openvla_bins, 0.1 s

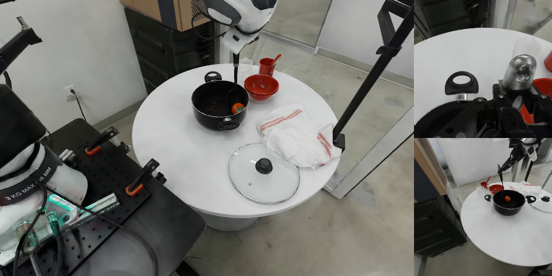R 113 -355 785, -4 -11 99, 99 -12 3, 23. Camera 650, -4 -65 -76

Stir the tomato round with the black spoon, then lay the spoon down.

128 128 128 128 127 128 0
